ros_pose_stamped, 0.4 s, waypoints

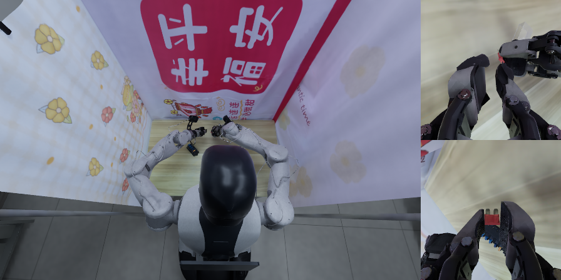R 559 22 96, 37 49 -79, -50 -61 -61, 16. L 547 81 133, 50 -62 -60, -33 -78 54, 8. Camera -7 28 1303, 38 1 -92, 1 -100 -1
right_pose: {position: {x: 0.5593, y: 0.0219, z: 0.0960}, orientation: {x: -0.892, y: 0.315, z: -0.101, w: 0.308}}
right_gripper: {position: 0.0165}
left_pose: {position: {x: 0.5473, y: 0.0813, z: 0.1334}, orientation: {x: 0.892, y: -0.071, z: 0.306, w: 0.325}}
left_gripper: {position: 0.0078}

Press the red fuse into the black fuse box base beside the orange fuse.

right_pose: {position: {x: 0.5620, y: 0.0304, z: 0.1087}, orientation: {x: -0.777, y: 0.525, z: -0.083, w: 0.338}}
right_gripper: {position: 0.0094}
left_pose: {position: {x: 0.5500, y: 0.0701, z: 0.1311}, orientation: {x: 0.894, y: -0.061, z: 0.306, w: 0.323}}
left_gripper: {position: 0.0066}
